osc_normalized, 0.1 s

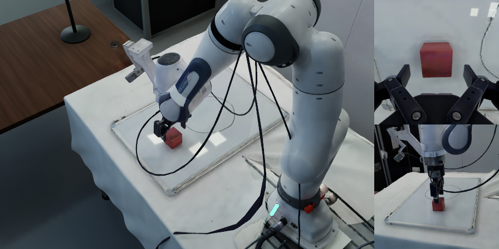R 451 126 67, -2 -1 -100, 4 -100 1, 88. Camera -286 639 1136, 52 -41 -75, -61 -79 0

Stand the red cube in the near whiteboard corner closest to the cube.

[-0.002, 0.001, -0.009, 0.000, 0.000, 0.000, -0.99]
